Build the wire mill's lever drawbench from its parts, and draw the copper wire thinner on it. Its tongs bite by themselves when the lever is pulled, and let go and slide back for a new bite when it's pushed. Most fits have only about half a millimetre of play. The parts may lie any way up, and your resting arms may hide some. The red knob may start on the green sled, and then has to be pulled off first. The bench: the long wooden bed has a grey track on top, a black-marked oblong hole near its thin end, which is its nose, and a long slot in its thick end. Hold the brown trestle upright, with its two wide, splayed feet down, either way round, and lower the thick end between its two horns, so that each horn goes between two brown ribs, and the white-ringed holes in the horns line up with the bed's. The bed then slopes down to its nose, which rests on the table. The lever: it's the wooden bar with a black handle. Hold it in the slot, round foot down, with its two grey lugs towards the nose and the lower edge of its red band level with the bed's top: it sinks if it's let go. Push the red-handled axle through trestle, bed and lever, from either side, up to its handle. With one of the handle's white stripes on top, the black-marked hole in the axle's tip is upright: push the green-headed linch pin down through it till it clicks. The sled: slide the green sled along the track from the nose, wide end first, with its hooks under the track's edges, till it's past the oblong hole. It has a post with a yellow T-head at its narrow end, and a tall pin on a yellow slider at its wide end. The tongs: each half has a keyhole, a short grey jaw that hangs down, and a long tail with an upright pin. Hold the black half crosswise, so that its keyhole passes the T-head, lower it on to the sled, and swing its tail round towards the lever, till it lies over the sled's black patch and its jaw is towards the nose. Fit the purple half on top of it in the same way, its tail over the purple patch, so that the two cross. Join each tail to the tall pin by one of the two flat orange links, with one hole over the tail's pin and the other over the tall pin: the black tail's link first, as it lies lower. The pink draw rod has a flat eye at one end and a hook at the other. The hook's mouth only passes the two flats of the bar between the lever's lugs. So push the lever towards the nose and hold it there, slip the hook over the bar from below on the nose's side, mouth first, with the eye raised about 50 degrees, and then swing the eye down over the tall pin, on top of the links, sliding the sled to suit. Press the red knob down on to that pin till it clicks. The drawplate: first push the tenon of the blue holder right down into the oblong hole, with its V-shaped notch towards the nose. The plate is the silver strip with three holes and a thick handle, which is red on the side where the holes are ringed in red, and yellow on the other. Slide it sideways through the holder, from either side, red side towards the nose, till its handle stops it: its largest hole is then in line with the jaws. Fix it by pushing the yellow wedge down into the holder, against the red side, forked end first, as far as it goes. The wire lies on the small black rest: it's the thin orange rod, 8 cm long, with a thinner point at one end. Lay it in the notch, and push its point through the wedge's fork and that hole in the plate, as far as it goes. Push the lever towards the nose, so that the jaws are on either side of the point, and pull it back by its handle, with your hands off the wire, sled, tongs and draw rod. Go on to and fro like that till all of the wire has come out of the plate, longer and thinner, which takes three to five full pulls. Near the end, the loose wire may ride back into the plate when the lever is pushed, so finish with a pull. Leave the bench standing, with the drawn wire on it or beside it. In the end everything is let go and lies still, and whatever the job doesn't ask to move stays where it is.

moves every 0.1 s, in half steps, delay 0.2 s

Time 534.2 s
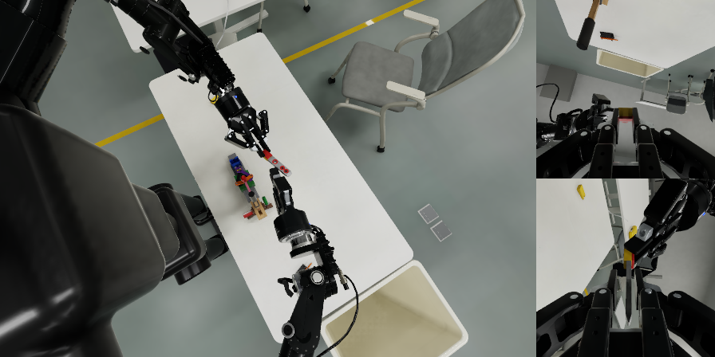C576 R502631289472527592502404529020e500591176 L497634299555546430430479432018e426557356

hold
R497500505
R495500509500502498500
R495500509
R495502509
R496502511
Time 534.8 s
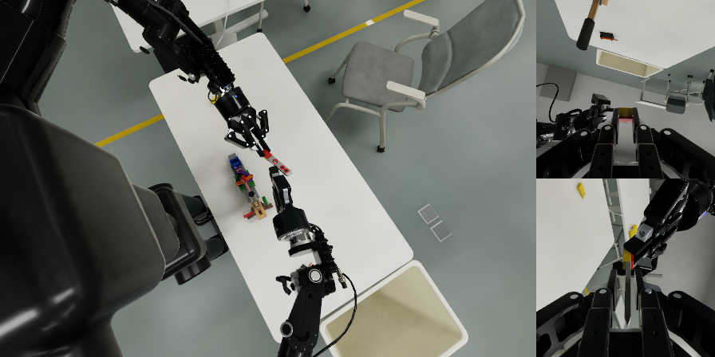C576 R501631290473527592501404529020e500591177 L497634300555546430430479432018e425557356

R497502507
R499500508500502500500
R502502512500504500500
R499500508
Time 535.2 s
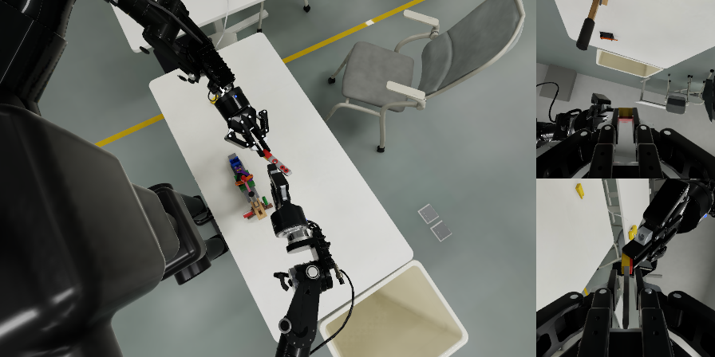C576 R500631292473527592502404529020e500592178 L497634300555546430430479432018e425557356

R497502509
R498504510
R499504508
R501504508
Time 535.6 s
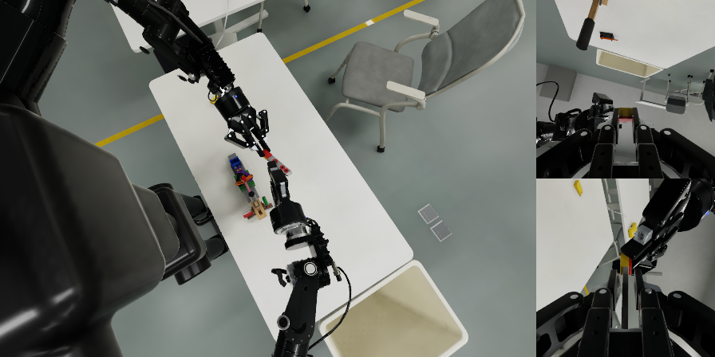C576 R500631294474527593502404528020e500593179 L497634300555546430430479432018e425557356

R500506510
R499504508
R499504504
R501504504
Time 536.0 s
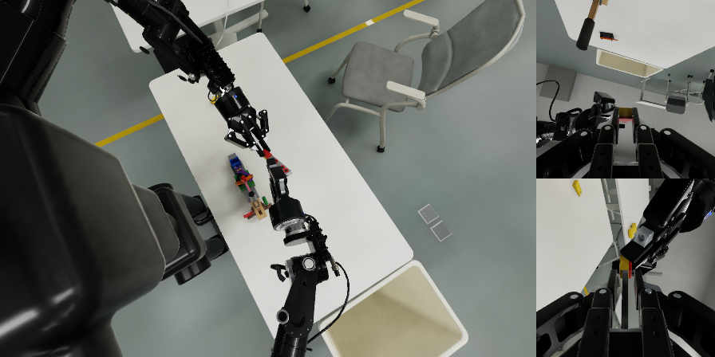C576 R500632296474527593502404528020e500594180 L497634300555546430430479432018e425557356

R501504504
hold
hold
R504502499
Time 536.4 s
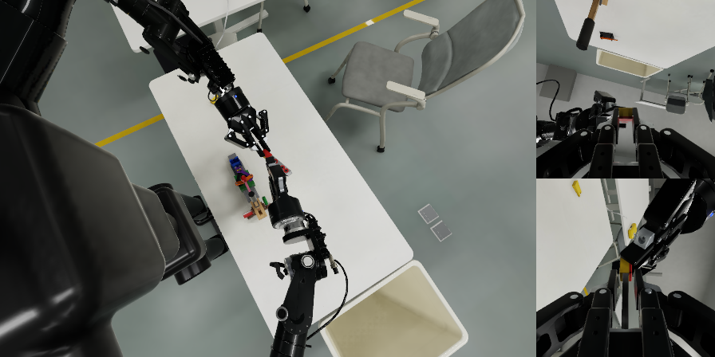C576 R499632297474527593502404528020e500594181 L497634300555546430430479432018e425557356

R504502499
hold
hold
R500500498498502500480
R500500498498502500480
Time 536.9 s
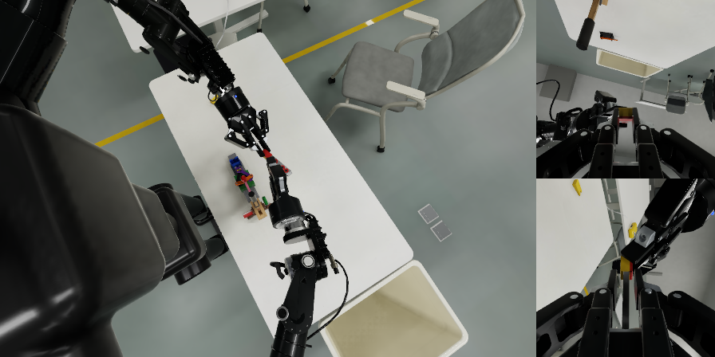C576 R500632297474527593502404528020e500594181 L497634300555546430430479432018e425557356

R500500498500500500491
R500500500500500500494
R500502500500500500494
R500502500500500500494
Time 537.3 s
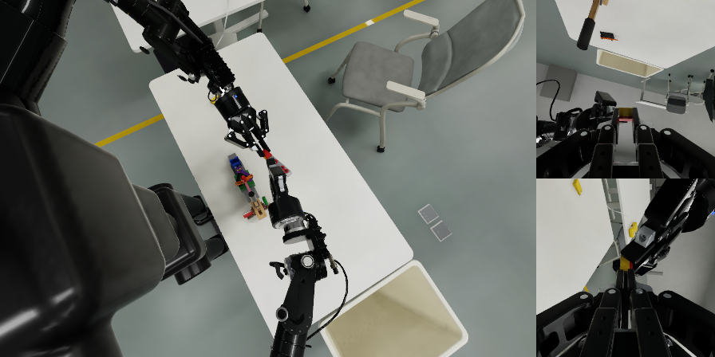C576 R500632297474527593502404529007e500594181 L497634300555546430430479432018e425557356

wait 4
L500502500500500500514
L500500500500500500510
L500500500500500498507
hold
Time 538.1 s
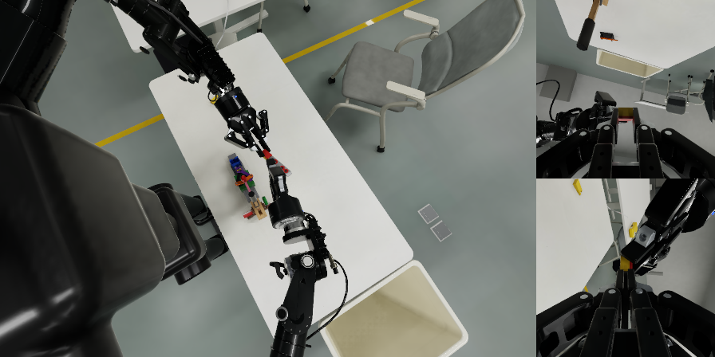C576 R500632297474527593502404529007e500594181 L497635300555546430430479432023e425557356

hold
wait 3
L495494507
L488490516
L485486522
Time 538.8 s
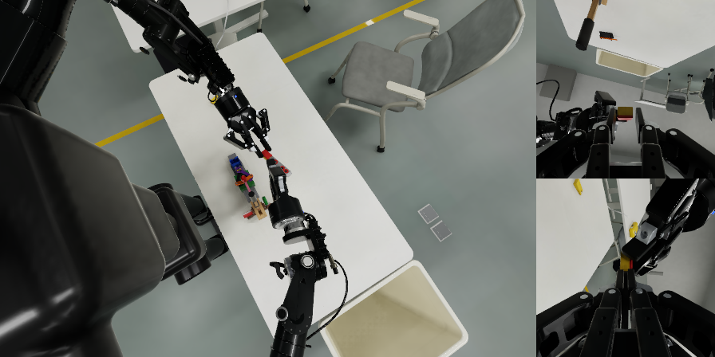C576 R500633297474527593502404529007e500594181 L497634300555545430430480432027e425557356

L483482525
R502514502489506510494 L490504516517498504500e479486505
R505528503479510521494 L497528507533496505500e497478494
R503532506476510526494 L502530498537496505500
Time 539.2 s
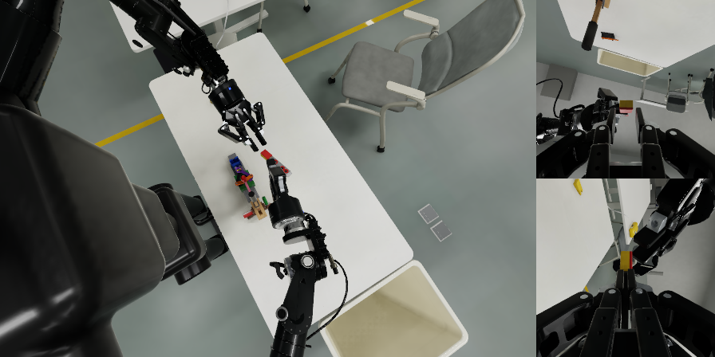C576 R500633297475528593504405530007e500594181 L494633304555548431430481431027e422555357

R507532507476510526494 L501532496537498507500
R507534505475512524494 L505530491539498506500
R507534507475512524494 L505530491539498506500
R505534505476510526494 L504528489539500506500
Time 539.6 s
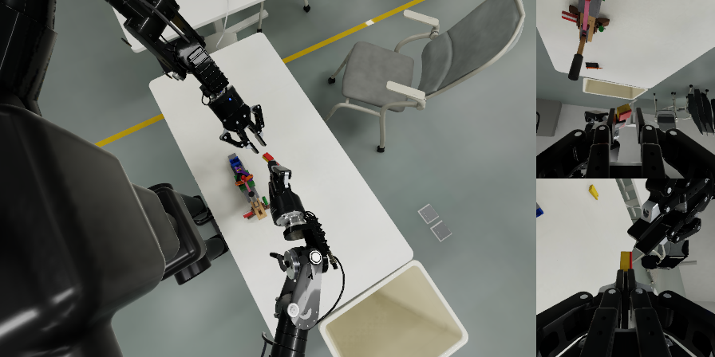C576 R501640298476540588524414545007e501594184 L494640305555566449434497425027e424550354

R505532507475510524494 L505530491537500507500
R505534507475512524494 L506528487537500507500
R505532507478512526494 L508528487540498508500
R503520506486506514494 L504516485523502505500
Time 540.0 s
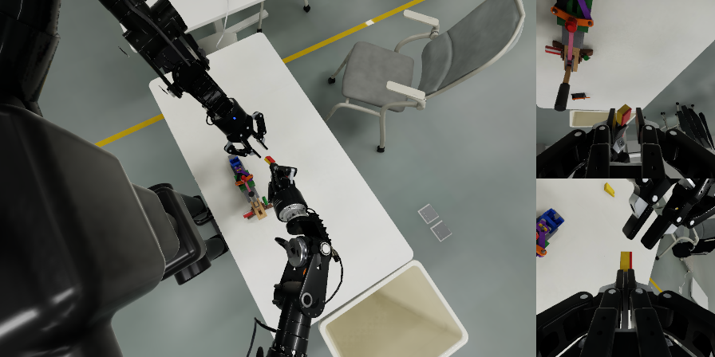C576 R502646298474550583541428556007e502594189 L495646305553579468436512424027e432545347

R503516506488506512494e512482525 L506514485519502503500e530504469
R505520503484508517494e514478528 L509516495523498503500
R509520503484506513494 L506518489523500505500
R505510505493502505494 L503510493515500504500
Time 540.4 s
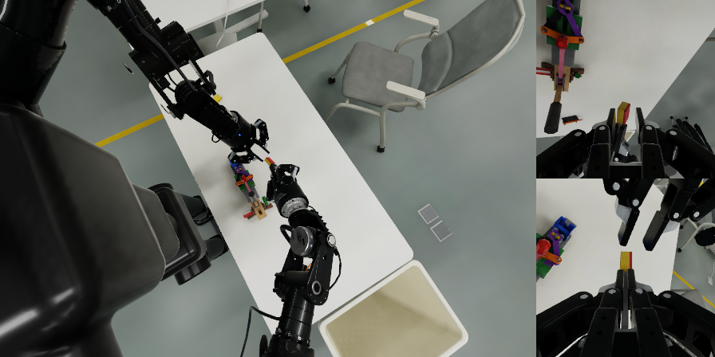C576 R502651299472556578554443561007e504593194 L496651305550586486436525427027e440545339

R501510504495502507494 L505506493512500500500
R502512502491504509494e509482521 L507506495514500502500
R502514502489506510494e510476525 L507510491515500504500
R507510505491504507494 L509508493514500502500e517518481
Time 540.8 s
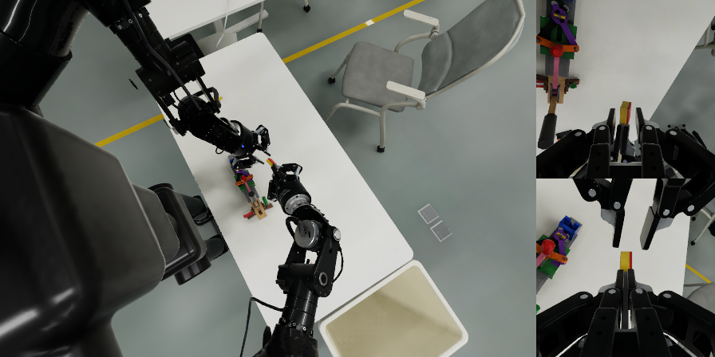C576 R503655300469560574561453563007e505592198 L497654304547588499437533430027e445546332

R505512503491504509494 L507510493514500502500e518520483
R502508502493502505494 L503508495508500501500
Re506484511 L499504496
Re505484507
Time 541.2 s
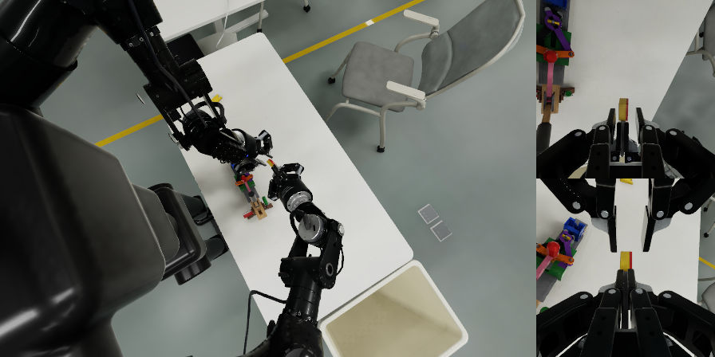C576 R504657300468563571566461564007e506589202 L498655303546588508436539434027e449548327

hold
hold
hold
hold
